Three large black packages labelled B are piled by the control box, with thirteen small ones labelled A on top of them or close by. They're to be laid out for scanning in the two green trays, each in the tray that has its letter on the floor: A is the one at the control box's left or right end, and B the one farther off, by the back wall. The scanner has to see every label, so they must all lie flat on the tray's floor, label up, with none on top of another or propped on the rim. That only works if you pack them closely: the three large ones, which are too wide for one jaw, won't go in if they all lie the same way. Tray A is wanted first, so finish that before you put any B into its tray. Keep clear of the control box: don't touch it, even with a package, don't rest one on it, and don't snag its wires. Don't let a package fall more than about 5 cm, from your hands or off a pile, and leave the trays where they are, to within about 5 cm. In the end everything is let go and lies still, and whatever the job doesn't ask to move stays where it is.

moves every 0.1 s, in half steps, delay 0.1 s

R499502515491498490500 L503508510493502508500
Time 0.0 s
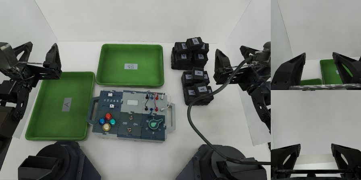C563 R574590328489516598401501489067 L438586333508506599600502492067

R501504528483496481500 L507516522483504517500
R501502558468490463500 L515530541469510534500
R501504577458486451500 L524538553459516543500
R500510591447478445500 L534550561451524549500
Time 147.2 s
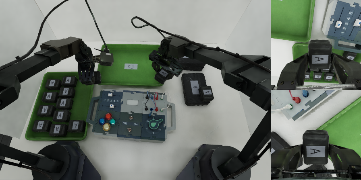C563 R532660350501600499432502573053 L451649337500600501508501400052

R396526548504548501490 L416508394498516499490
R399522545504542501490 L426522398498512499490
R407522542504534501490 L444550417498508499490
R411520537504530501490 L456574432
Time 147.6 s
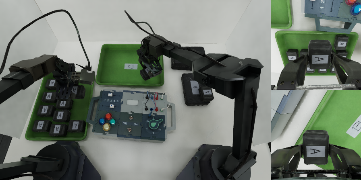C563 R517668358501600498456502590053 L437651320500600502500502400052

R420520534506522502490 L474590453
R426518529506514502490 L483594469
R438520525506508502490 L493594478
R446520521504504501490 L497590484
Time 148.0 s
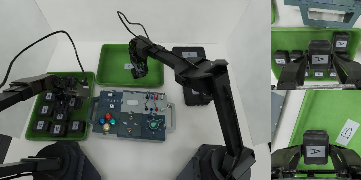C563 R507675363501600498468502595053 L433666315500600504499504400052

R458518517 L501580485494502500490
R464518511 L501572485494500500490
R472514507 L501560485494500500490
R476508507506500502490 L501552485494502500490
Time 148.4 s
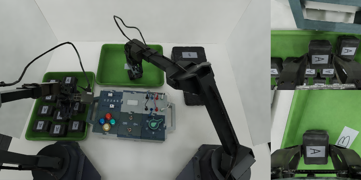C563 R503681365502600497469503595053 L433676316500600504499504400052

R479502505508498503490 L499542485494500500490
R482496504506498502490 L499534485494500500490
R483494500 L500524483494500500490
R484494498 L500516481494500500490
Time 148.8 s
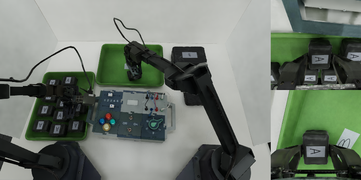C563 R502684365501600498469502595053 L433681316501600504499504400052

R485492499 L500512483494500500490
R485492499 L500510483492500499490
R486492497 L500510483494500500490
R486492497 L500510483494502500490
